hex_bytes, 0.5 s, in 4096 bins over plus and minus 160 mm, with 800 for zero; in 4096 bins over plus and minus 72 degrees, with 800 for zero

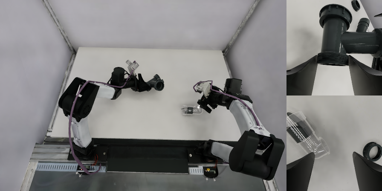R 340 748 390, -41 75 52, 53 -27 80, 73. L 21 757 494, 89 27 37, 45 -67 -58, 57. Camera 846, 0 87 49, 100 0 0

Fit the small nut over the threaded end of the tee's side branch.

63FBFD96582D61DB15040800800800800800800CEB
